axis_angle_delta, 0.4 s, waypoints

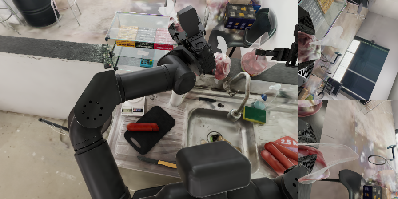R 624 -517 305, 78 12 -62, -1 -98 -20, 26. L 617 -63 543, 98 0 -20, 8 -92 39, 53. Camera 36 147 977, 50 -7 -86, -15 -99 0

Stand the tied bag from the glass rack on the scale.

right position: -3.7 -0.4 3.3; rotation: -0.24 0.05 0.97 0.8; gripper: 2.8
left position: 5.6 0.1 -1.2; rotation: 0.15 0.66 0.73 0.6; gripper: 3.6
